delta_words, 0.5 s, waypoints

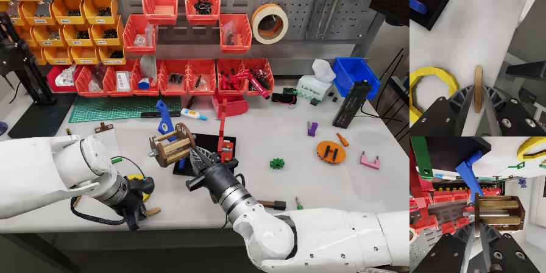R -27 503 410, -55 -1 83, -83 -8 -55, 9. L -173 658 300, 24 97 10, 37 0 -93, 14. Camera 672, 0 74 67, 100 0 0

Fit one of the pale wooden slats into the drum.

R close 9 L left 7 up 39 tipaway 0 close 14
